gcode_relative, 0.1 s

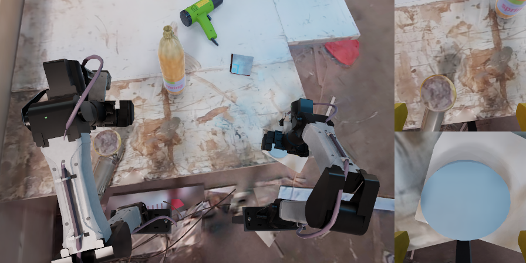R 235 -272 46, 1 1 -100, -19 -98 -1, 94. L 274 273 301, 47 0 -88, -2 -100 -1, 94. Camera -5 49 868, 36 -2 -93, -2 -100 1

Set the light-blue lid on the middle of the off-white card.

T1 G91 G1 X2.6 Y-1.1 Z-3.2 A0.0 B0.1 C0.0 S94.0
